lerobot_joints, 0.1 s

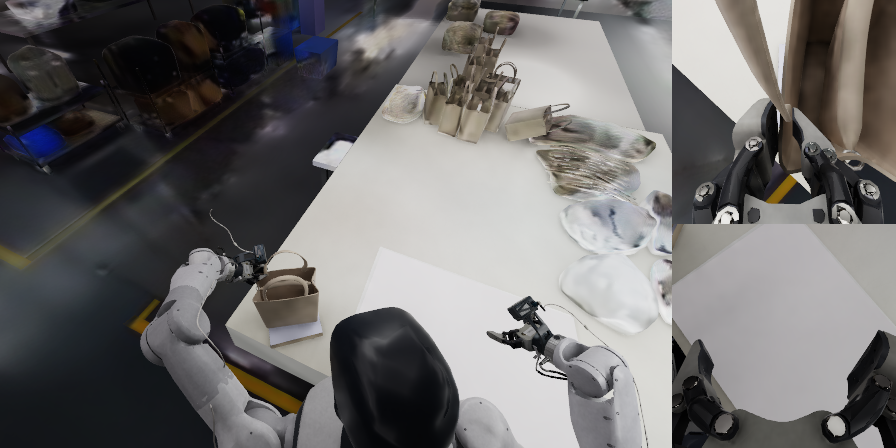R joints 6 48 24 -127 25 -31 67, 255 -440 366, 74 30 -60, 40 -91 4, 126. L joints -34 -52 79 -68 26 -50 39, 537 303 254, 28 -66 -70, -96 -25 -15, 10. Camera -87 78 1230, 66 -4 -75, -7 -100 0
{"right_j1.pos": 6.4, "right_j2.pos": 47.7, "right_j3.pos": 24.3, "right_j4.pos": -126.7, "right_j5.pos": 24.8, "right_j6.pos": -30.8, "right_j7.pos": 67.0, "right_grip.pos": 100, "left_j1.pos": -33.8, "left_j2.pos": -51.7, "left_j3.pos": 79.0, "left_j4.pos": -67.6, "left_j5.pos": 25.9, "left_j6.pos": -49.6, "left_j7.pos": 39.0, "left_grip.pos": 8}

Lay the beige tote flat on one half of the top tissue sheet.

{"right_j1.pos": 6.4, "right_j2.pos": 47.7, "right_j3.pos": 24.3, "right_j4.pos": -126.7, "right_j5.pos": 24.8, "right_j6.pos": -30.8, "right_j7.pos": 67.0, "right_grip.pos": 100, "left_j1.pos": -38.9, "left_j2.pos": -51.0, "left_j3.pos": 79.5, "left_j4.pos": -69.0, "left_j5.pos": 25.6, "left_j6.pos": -50.6, "left_j7.pos": 38.3, "left_grip.pos": 0}
